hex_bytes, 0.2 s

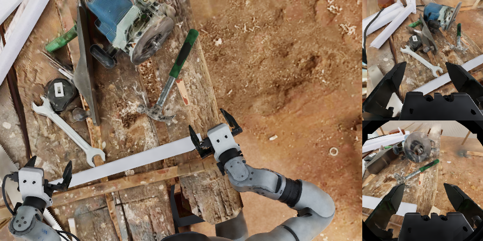R 71 1073 73, -42 46 78, 89 2 46, 82. L -301 1042 -29, 16 58 80, 99 -8 -14, 82. Camera 1195, 1 100 7, 100 -1 0

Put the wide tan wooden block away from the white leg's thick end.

6EE83D7B77176EC8D3000800800800800800800000
